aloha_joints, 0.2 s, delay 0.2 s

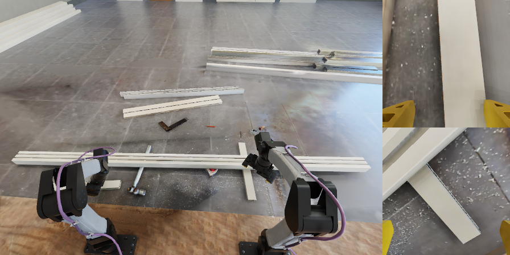R joints 1 90 66 -57 5 39, 305 -319 94, 15 -9 -98, -61 -79 -2, 92. L joints 19 94 44 -30 -32 -70, 234 483 18, -3 55 -83, 100 4 -1, 56. Camera -123 -26 845, 69 4 -73, 5 -100 0
[0.326, 1.633, 0.763, -0.525, -0.560, -1.230, 0.60, 0.017, 1.577, 1.154, -0.997, 0.092, 0.678, 0.99]

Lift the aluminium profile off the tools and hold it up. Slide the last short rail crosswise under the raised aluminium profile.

[0.326, 1.633, 0.763, -0.525, -0.560, -1.230, 0.60, -0.057, 1.732, 1.356, -1.090, 0.042, 1.013, 1.00]
